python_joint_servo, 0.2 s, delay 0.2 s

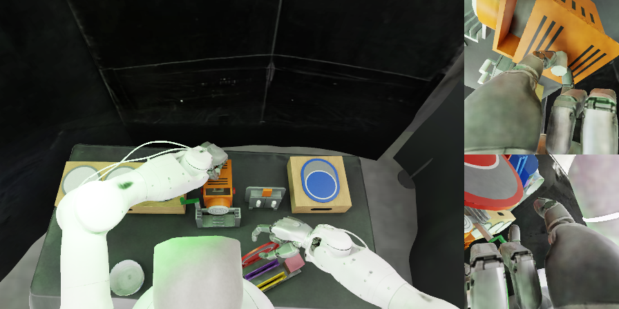R joints 142 -82 -77 122 -77 -5 24, 284 -138 208, -27 67 -69, -92 -39 -1, 37, tips -50 -71 199, -47 -118 199, -26 -78 97, -6 -80 91, 13 -87 80. L joints 112 -11 -45 74 -59 3 -15, 552 3 161, 0 0 -100, 97 -23 0, 17, tips -42 83 193, -43 109 193, -25 78 97, -4 81 92, 15 85 82. Camera 48 -43 1220, 48 0 -88, 4 -100 2
right.servo_j([2.477, -1.426, -1.351, 2.133, -1.346, -0.086, 0.414])
right.gripper.move(0.037)
right.move_thumb(-0.050, -0.071, 0.199)
right.move_index(-0.047, -0.118, 0.199)
right.move_middle(-0.026, -0.078, 0.097)
right.move_ring(-0.006, -0.080, 0.091)
right.move_little(0.013, -0.087, 0.080)
left.servo_j([1.951, -0.196, -0.781, 1.288, -1.035, 0.060, -0.261])
left.gripper.move(0.017)
left.move_thumb(-0.042, 0.083, 0.193)
left.move_index(-0.043, 0.109, 0.193)
left.move_middle(-0.025, 0.078, 0.097)
left.move_ring(-0.004, 0.081, 0.092)
left.move_little(0.015, 0.085, 0.082)

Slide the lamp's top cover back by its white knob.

right.gripper.move(0.040)
right.move_thumb(-0.050, -0.072, 0.199)
left.servo_j([1.912, -0.156, -0.781, 1.154, -1.037, 0.096, -0.192])
left.gripper.move(0.000)
left.move_index(-0.043, 0.108, 0.193)
